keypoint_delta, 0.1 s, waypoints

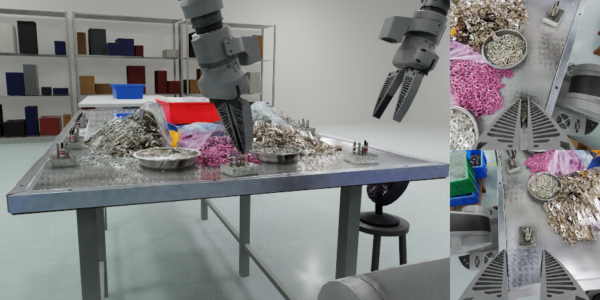R 381 73 908, -37 93 -7, -19 0 98, 69. L 39 129 791, 28 93 25, 65 1 -76, 10. Camera 187, 0 17 98, 100 0 0

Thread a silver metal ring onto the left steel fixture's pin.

R500501499500499496498499505 L501499501501502497495501504
